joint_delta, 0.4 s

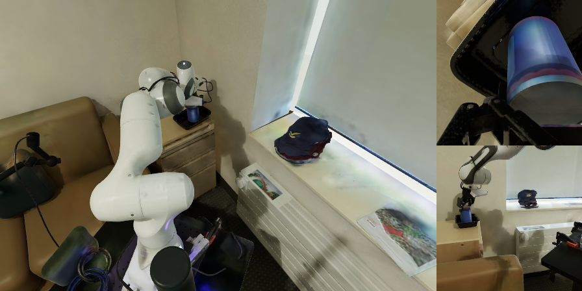R joints 33 64 -19 -64 25 145 -13, 794 302 94, 32 12 -94, -36 93 0, 74. Camera -252 -319 938, 66 29 -70, 40 -92 0

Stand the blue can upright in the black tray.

R504495497492502499501465
